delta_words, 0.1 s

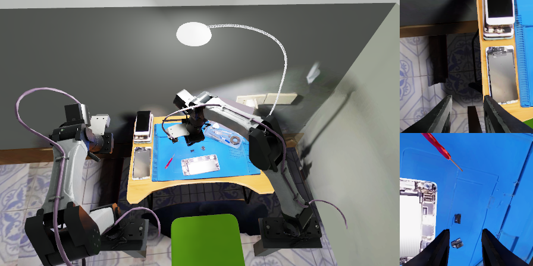R -24 802 505, -22 98 1, -32 -8 94, 30. L -312 714 426, 2 89 45, 100 -2 1, 30. Camera 891, 2 83 56, 100 -3 0

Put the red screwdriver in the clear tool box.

R left 19 up 2 near 17 tipaway 2 ccw 13 open 1 L right 0 open 1
